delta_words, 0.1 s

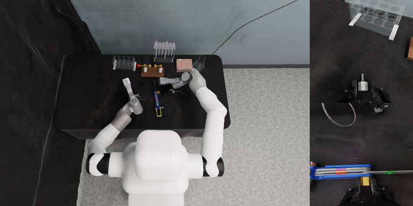R 51 1223 506, -71 69 -11, -14 1 99, 21. L -172 1205 514, -30 64 70, 91 -2 41, 30. Camera 1245, 1 94 33, 100 -1 0

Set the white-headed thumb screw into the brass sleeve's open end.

R right 0 close 21 L down 8 near 1 tipaway 0 open 1
